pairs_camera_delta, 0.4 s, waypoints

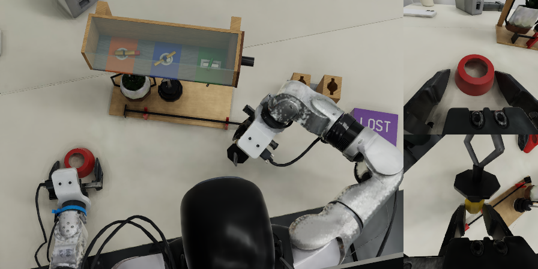R 84 15 1035, -46 43 78, -77 -63 -11, 26. L -270 64 1101, -9 -75 66, 100 -10 2, 79. Camera 1085, 0 -27 -96

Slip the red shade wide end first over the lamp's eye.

R: position x=-21 y=-4 z=-5 rotation rx=-10.5 ry=-2.1 rz=+16.8 grip=-26 | L: position x=+0 y=+0 z=+0 rotation rx=+0.5 ry=+0.3 rz=+0.1 grip=+1
